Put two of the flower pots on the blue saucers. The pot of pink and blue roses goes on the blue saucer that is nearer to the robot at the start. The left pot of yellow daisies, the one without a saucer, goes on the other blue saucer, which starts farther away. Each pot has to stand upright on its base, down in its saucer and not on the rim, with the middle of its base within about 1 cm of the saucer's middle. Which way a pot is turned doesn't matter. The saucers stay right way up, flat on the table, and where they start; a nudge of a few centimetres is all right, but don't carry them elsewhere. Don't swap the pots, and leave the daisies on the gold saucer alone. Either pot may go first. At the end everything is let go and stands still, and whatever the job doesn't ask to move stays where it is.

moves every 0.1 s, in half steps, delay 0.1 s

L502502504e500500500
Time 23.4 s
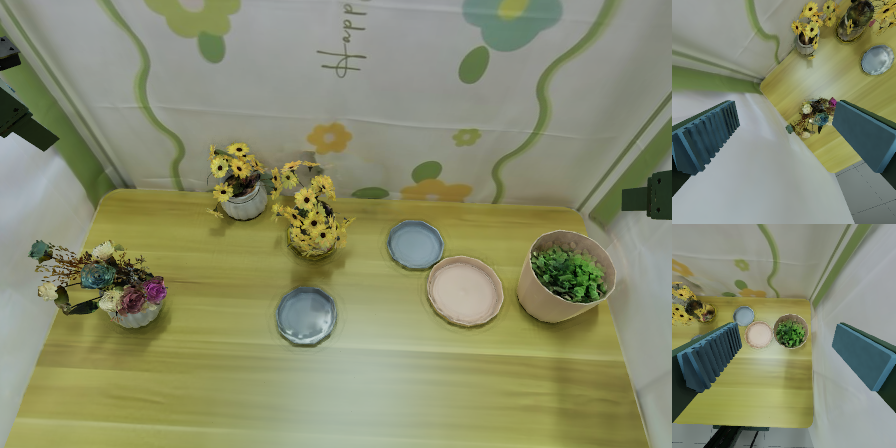C557 R589606326502583556600500496086e550525213 L404604358504595531570519431086e442531263

L505508510502504504500e506502500
L512516521506508506500e508504501
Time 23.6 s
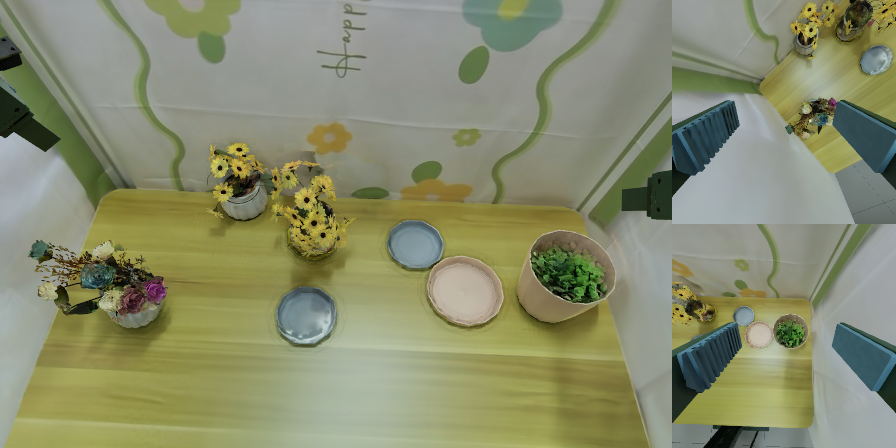C557 R589606326502583556600500496086e550525213 L405604359504595531569520431086e442531263

L519524533509512507500e508506505
L525532540509516509500e511508509
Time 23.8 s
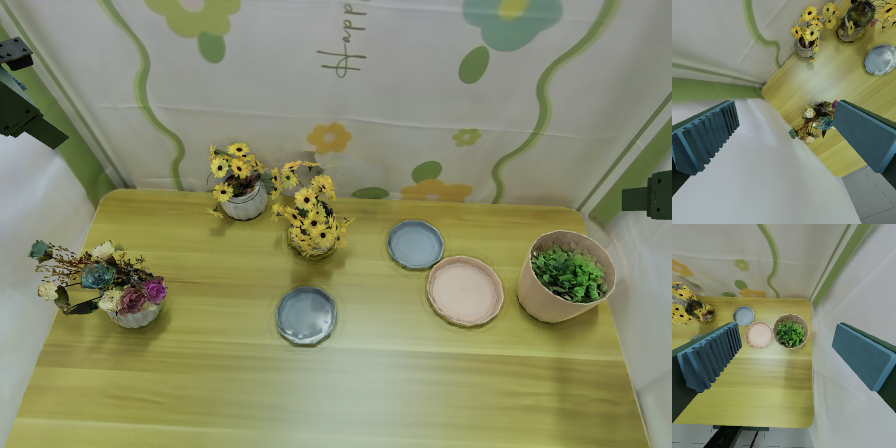C557 R589606326502583556600500496086e550525213 L406606362504594533566523428086e442531264

L532540548511518511500e511510511
L538546551513522513500e513510511
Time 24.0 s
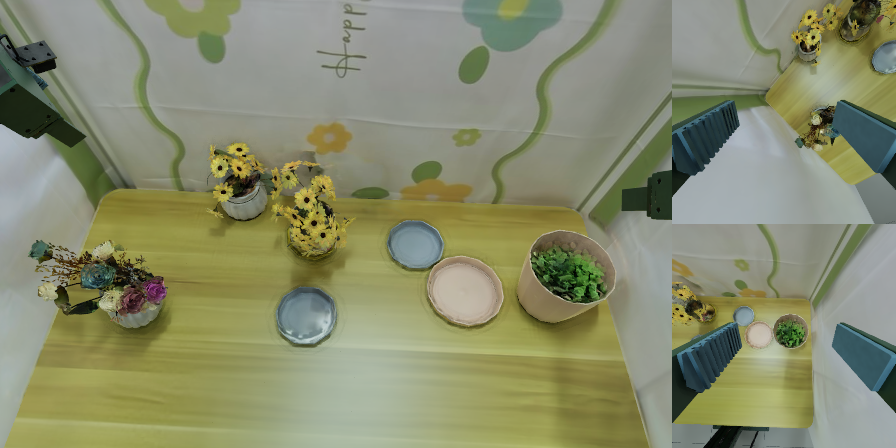C557 R589606326502583556600500496086e550525213 L410610367503593536560528425086e443532265

L544552551515524515500e513512513
L550558552515522515500e515512513
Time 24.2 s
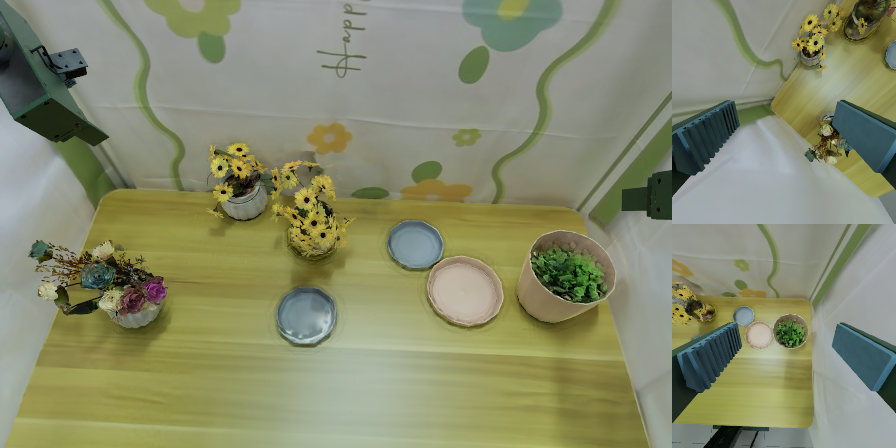C557 R589606326502583556600500496086e550525213 L415615373502591541551534421086e444533267

L554564548515522515500e513514517
L554568544516524519500e515516517
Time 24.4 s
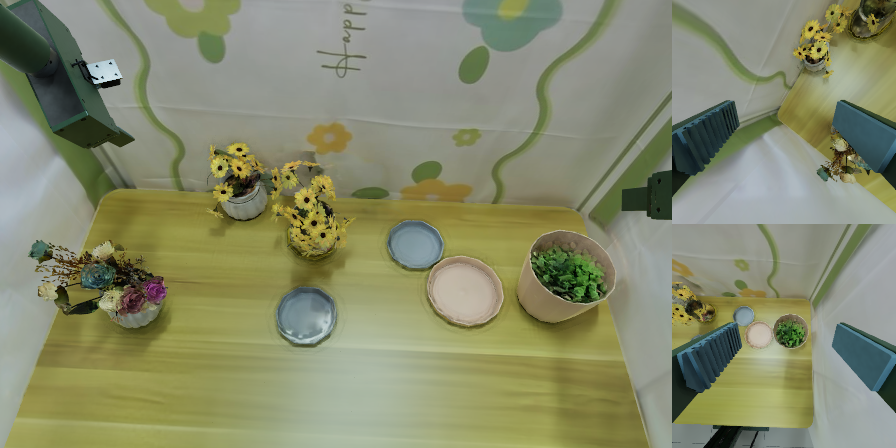C557 R589606326502583556600500496086e550525213 L421622378502589546542542419086e445534268

L553570536516524519500e515516517
L552572528514522519500e514516519
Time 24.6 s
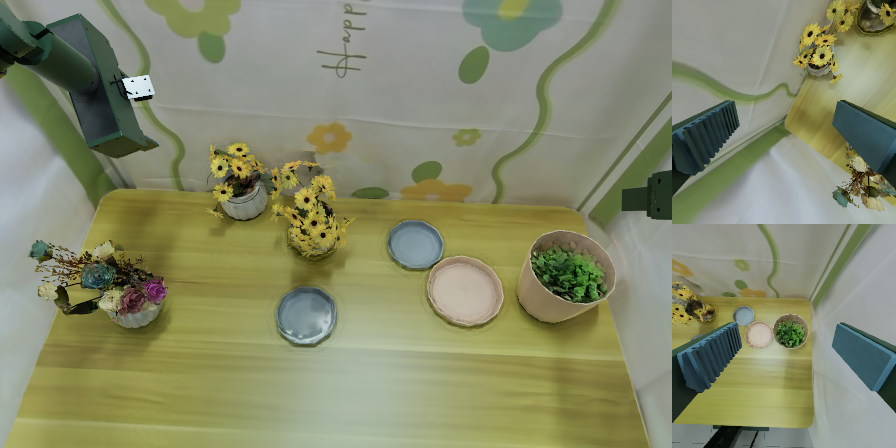C557 R589606326502583556600500496086e550525213 L427629383501586552531549418086e446536270

L550574518514520521500e514516519
L545576507512518525500e515518517
